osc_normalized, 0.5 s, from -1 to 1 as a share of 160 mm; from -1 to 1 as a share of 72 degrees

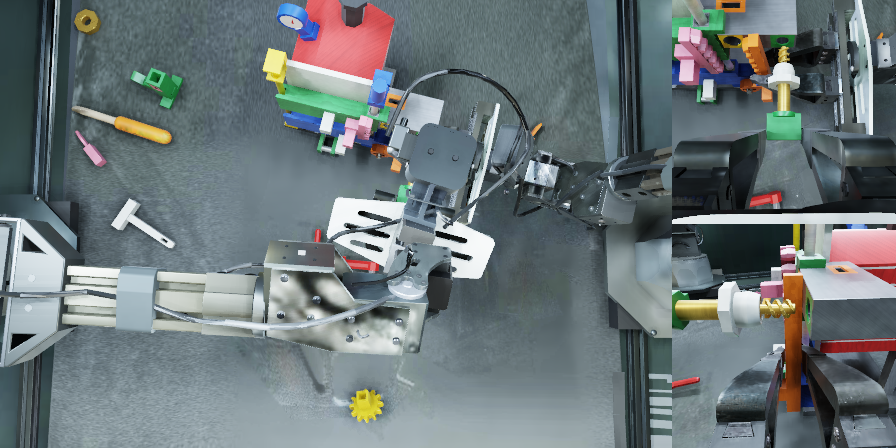R 148 -75 112, 26 96 -2, 96 -26 1, 11. L 67 -77 170, 48 -16 -86, -28 -96 2, 25. Camera 2 -2 719, 8 1 -100, -1 -100 -1

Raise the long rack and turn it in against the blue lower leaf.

[0.004, 0.000, 0.001, 0.000, 0.000, 0.000, 0.74, 0.029, -0.005, -0.005, 0.000, 0.000, 0.000, 1.00]
